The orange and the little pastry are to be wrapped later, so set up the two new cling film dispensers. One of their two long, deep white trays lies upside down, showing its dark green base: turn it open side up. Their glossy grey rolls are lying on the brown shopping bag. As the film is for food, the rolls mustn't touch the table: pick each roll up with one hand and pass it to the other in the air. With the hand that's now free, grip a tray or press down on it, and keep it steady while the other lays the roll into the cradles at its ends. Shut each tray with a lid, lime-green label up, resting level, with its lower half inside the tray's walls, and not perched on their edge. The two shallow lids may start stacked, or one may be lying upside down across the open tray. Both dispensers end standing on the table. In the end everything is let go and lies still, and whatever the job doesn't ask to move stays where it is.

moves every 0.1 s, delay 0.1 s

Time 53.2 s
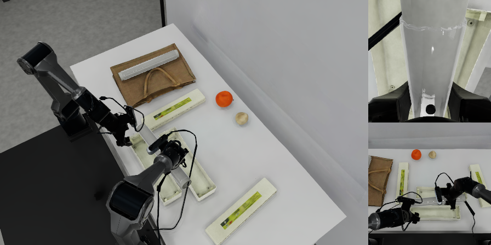C559 R483755353490597521419504442042 L438754384527596509468500595070

R481501487498506501490 L496518501500487504500
R485506489498504500490 L498517501500489504500
R487509490498503500490 L499516502501490504500
R491507492 L498513503501493503500
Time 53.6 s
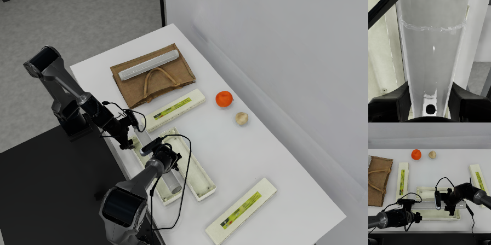C559 R476756350489598519414500449042 L439759382523597510454502589070

R496506494 L497513505502496503500
R499505497 L496513505502498503500
R500505498 L495514506503499503500
R499506497 L495515506503500503500
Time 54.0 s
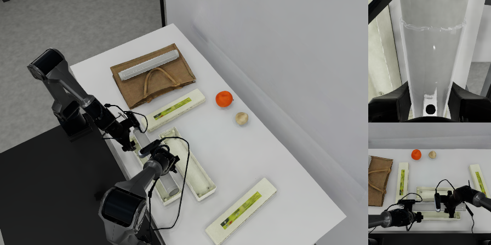C559 R475758349489598519414500450042 L440761382522597510449503586070

R498508496 L494515507503500503500
R498508496 L493514507503500503500
R498507496 L491512508503500504500
R499505496 L490510509504500504500
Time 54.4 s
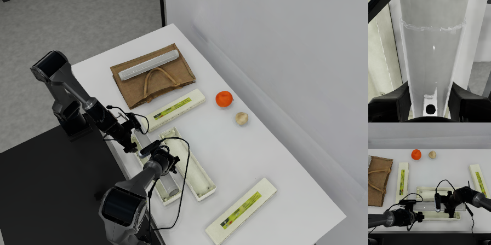C559 R475759349490597520413501450042 L441763381524597509449504586070

R498504496 L489509510504501504500
R498504496 L489508510504501504500
R498504496 L489508510504501504500
R499504496 L489508510504500504500
